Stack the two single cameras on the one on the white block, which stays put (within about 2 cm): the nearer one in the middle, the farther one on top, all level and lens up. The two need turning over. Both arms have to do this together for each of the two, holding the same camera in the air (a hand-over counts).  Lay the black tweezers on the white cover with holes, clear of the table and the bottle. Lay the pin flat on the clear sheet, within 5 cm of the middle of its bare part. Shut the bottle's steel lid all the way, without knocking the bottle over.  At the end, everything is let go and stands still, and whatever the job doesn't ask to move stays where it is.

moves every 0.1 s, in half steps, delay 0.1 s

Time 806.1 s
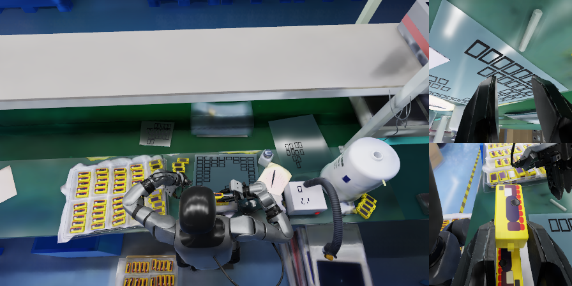C561 R503758326405531492495512599024e567745288 L467783354542587526434509575030e417733315

R514508495511500491490 L486508503499502516500
R514510495509500491490 L488506505501504516500
R514510495509500491490 L486506505499502514500
R512510495509500491490 L486508505499502514500
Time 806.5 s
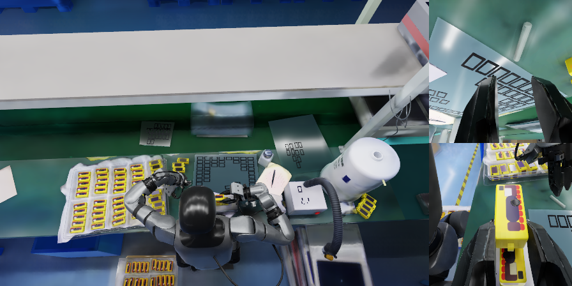C561 R504759325407535492494506600024e567744286 L466785354535591524436505577030e419733317

R514510495509500491490 L486506507499502514500
R512508495509500491490 L488506507501502512500
R510506499506500492490 L490502505501500508500
R508504501 L492500505
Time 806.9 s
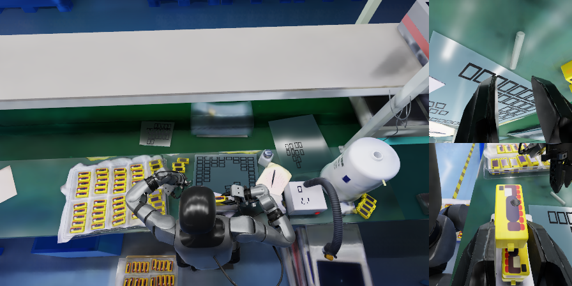C561 R505760323408539493493501600024e567744284 L464786354529593522438501578030e420733318

R508504503 L494496506
R506504502 L496496506
R506504502 L496496506
R506504502 L496496506
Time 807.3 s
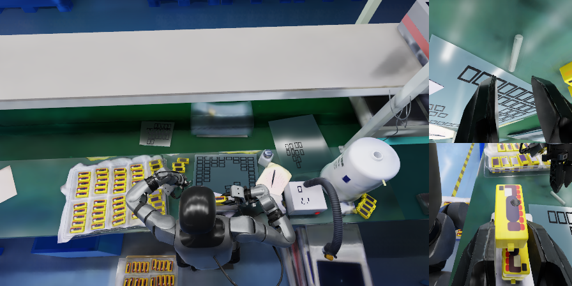C561 R506760323409540493492501600024e567743284 L464786354529593523438500578030e420733318

R506504502 L498496506
R504502502 L498498504
hold
hold
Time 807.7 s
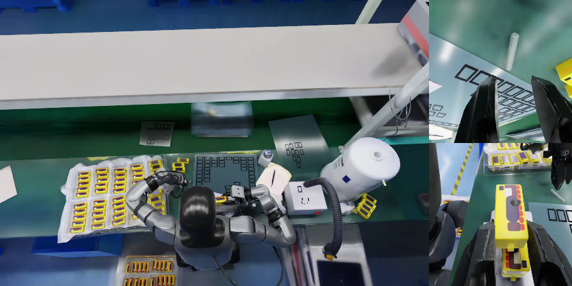C561 R506760323409541493493501600024e568743284 L464786354528593523437499578030e420733319

hold
hold
R508510505498502506490 L500512498498506500489
R513520511497502510490 L500522498498512498489
R515524511497502510490 L500530500500510498493
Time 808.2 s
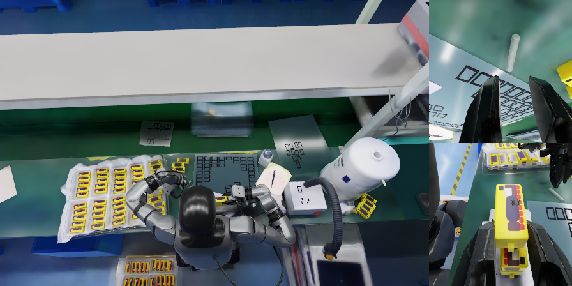C561 R507762324408538494494501600024e567744283 L464787354529593522439500580020e420733318

R512524507 L500534500
R506518502 L500530500e502494504
R500516500 L502526500e504490506
R498512500e504496504 L500522498
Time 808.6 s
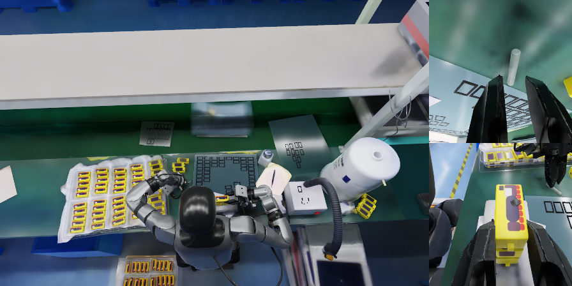C561 R509765325407537495495502600024e566746283 L464792355530593522442499581019e420734318

R496508498e506492506 L500520494
R498508496498498500523 L500510498
R498506496496500500523 L502506496
R498506498496500500519 L502504498
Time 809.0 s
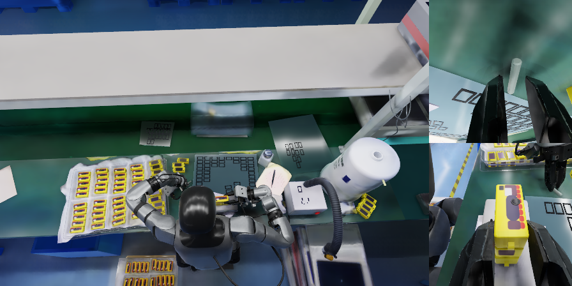C561 R509766325407536494494501600034e566745283 L463794354530593521441501581019e420733319

L502504498
L502504498
hold
hold
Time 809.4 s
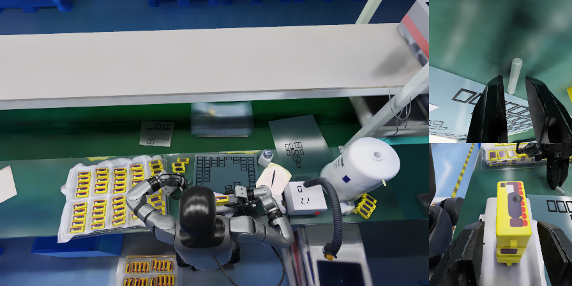C561 R509766325407537493494502600046e566745283 L464794354530593521441501581019e420733319

hold
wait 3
R506480500
R512460501
R510460499 Le502482506
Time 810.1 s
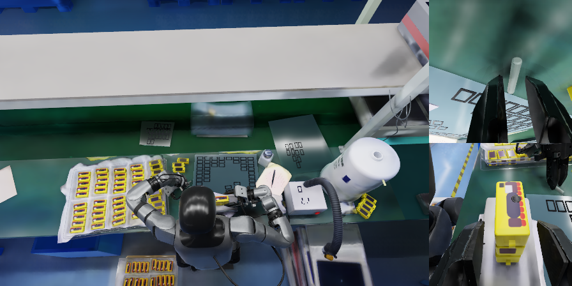C561 R510764326407537494494502600046e567744283 L464794354530593522441500581019e420733319

R514464499 Le502480506
R520470499 L498504494
R524470500 L498502496
R520474501 L498502496
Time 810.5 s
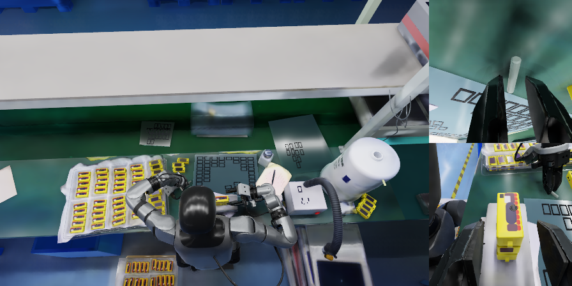C561 R512760325407537494494502600046e568741283 L464794355530593522442500581019e420731319

R518480501e510470501 L498502496
R514482501e510468501 L498502498
R512484503 L498502496e504482506
R510484505 L498502496e504480506
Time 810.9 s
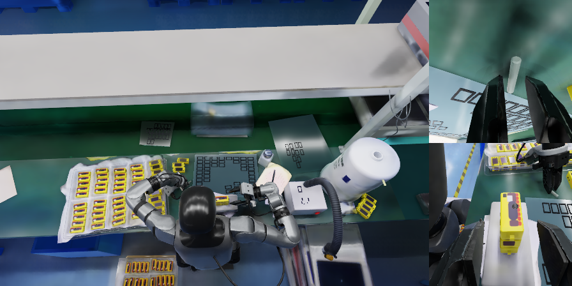C561 R515757325407537493493503600046e570737283 L464794355530593522442500581019e420730319

R512486505 L498504494
R512488503 L496502496
R510488501 L496502498
R508490501e506480500
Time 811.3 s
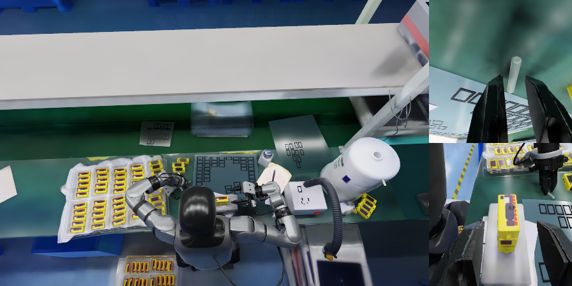C561 R516755326407536494494502600046e570735283 L464794355531593522441500581019e421729320

R504494500e504480502 L498502498
R502496502 L498502496
R502496502 L498502496
R502498502
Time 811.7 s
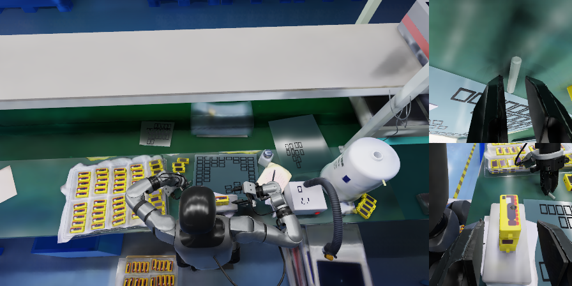C561 R517755325407537493493502600046e571734283 L464794355531593522441500581019e421729320

L496502498
L498502498
L498502498
L498502496498502502487
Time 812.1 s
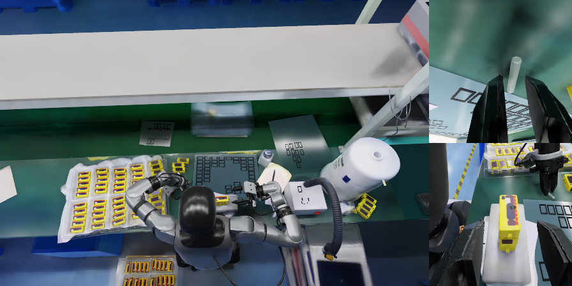C561 R517755325407536493494502600046e571733283 L464794355531593522441500581019e421729320

L498502496498502502487
L498500498498500502494
hold
hold
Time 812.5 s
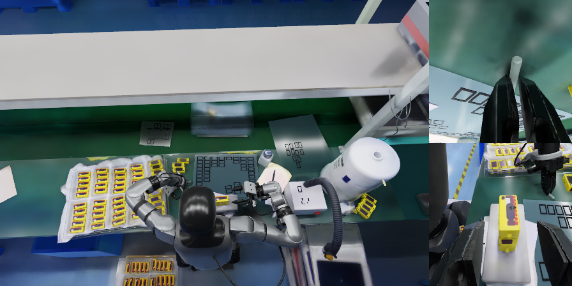C561 R517755325407536493494502600046e571733283 L464794355531593522442500581007e421729320

hold
L498500498500500502505
hold
L498492500
